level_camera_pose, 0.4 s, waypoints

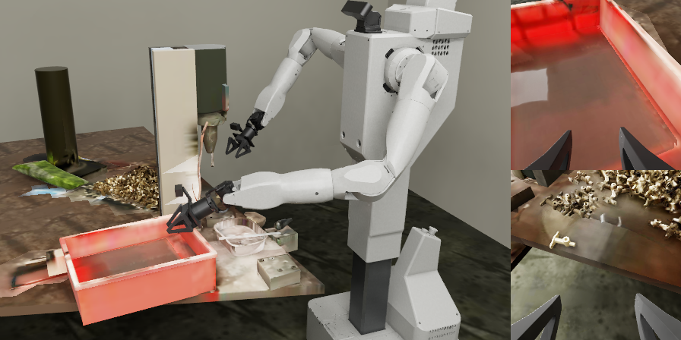R -103 751 2269, -56 57 -60, -72 2 70, 60. L -264 733 1490, -86 49 -11, -12 0 99, 37. Base. Head -6 56. Camera 888, 0 34 94, 100 0 0
R474688817444557440428502570060 L434683623414549489488500599037 B500500500 E500500

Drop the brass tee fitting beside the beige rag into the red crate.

R474688817444557440428502570062 L467668638413548489488500599038
